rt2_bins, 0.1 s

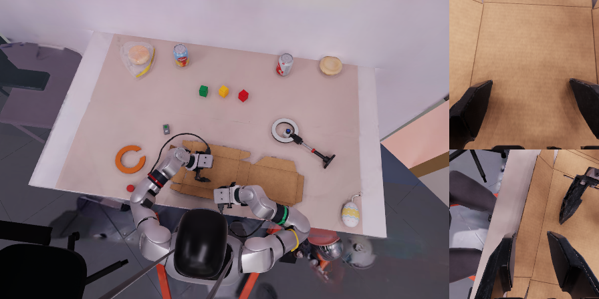R 199 -12 64, 6 67 -74, 96 15 22, 34. L 307 34 15, -1 -67 -74, -100 2 0, 84. Camera 2 -39 1057, 36 2 -93, 10 -99 2

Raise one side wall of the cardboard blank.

0 128 128 128 128 128 128 153 128 128 126 128 128 128 0
